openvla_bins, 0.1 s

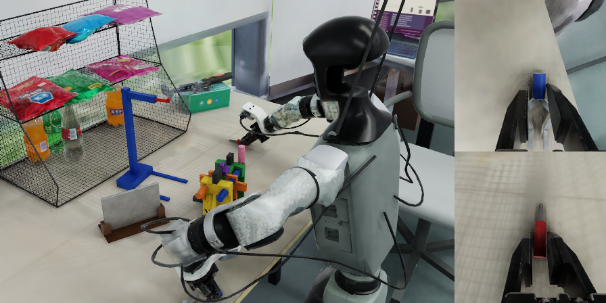R 51 -27 1481, -64 42 64, 49 -42 77, 17. L -27 269 943, 30 72 63, 57 40 -72, 18. Camera 710, 0 -87 -49

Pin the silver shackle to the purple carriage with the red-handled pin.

128 128 127 127 128 128 50 128 128 128 128 128 128 53
